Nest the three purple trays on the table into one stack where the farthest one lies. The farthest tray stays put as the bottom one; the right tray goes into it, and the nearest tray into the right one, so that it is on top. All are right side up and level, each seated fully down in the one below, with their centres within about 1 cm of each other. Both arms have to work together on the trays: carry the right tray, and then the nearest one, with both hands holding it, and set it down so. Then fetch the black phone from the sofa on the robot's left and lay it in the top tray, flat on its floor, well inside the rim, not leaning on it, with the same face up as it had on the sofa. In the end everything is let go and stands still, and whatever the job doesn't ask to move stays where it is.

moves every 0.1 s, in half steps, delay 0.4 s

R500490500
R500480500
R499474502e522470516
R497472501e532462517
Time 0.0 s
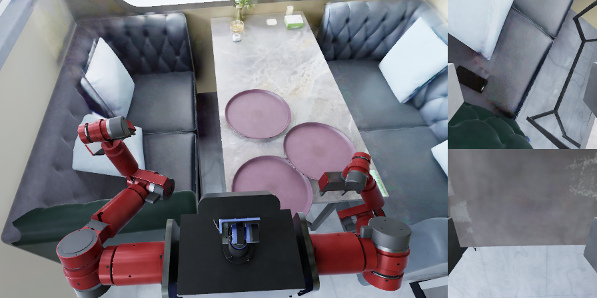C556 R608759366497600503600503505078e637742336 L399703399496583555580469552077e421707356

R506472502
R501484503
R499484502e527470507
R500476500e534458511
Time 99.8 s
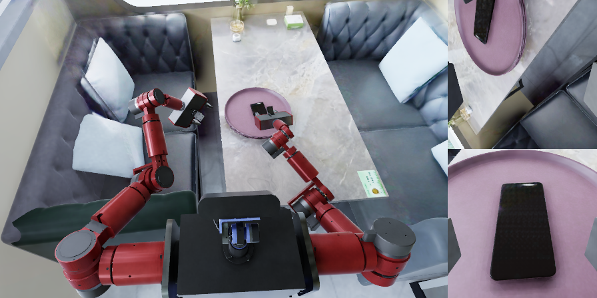C556 R545741463483555582598500520079e587732351 L474711436547578542439562451078e442693351

hold
hold
hold
hold
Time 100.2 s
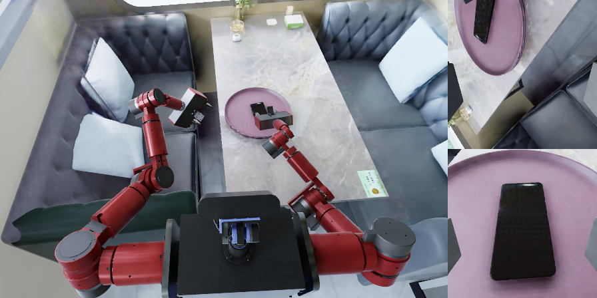C556 R545741463483555582598500520079e587732351 L474711436547578542439562451078e442693351

hold
hold
hold
hold
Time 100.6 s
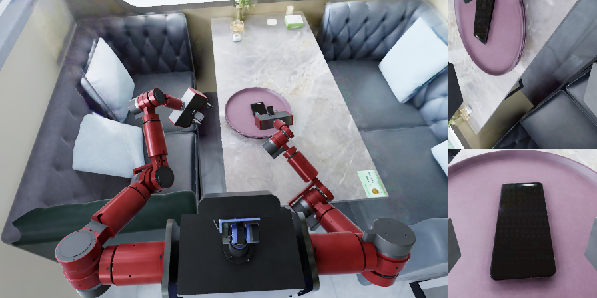C556 R545741463483555582598500520079e587732351 L474711436547578542439562451078e442693351

done
